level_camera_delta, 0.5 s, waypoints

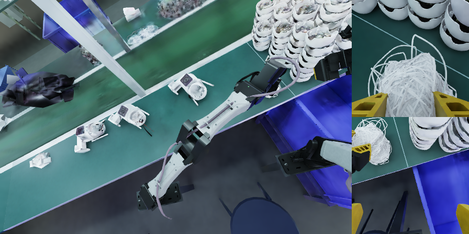R 352 471 291, -3 92 38, 100 0 8, 93. L 218 630 392, 45 65 62, 81 0 -59, 38. Camera 719, -27 89 37, 96 29 0

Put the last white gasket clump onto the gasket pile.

R500500500500500500501 L500498500501500500549
